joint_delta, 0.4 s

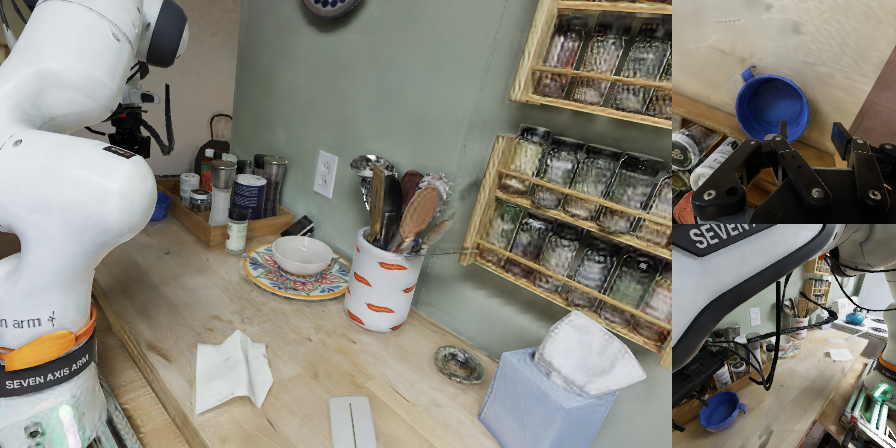R joints 49 42 21 -77 -23 108 57, 334 615 114, 5 -17 -98, -28 94 -18, 50. Camera -84 -513 495, 69 62 -37, 71 -68 17

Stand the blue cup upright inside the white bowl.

R504544490504487538506490
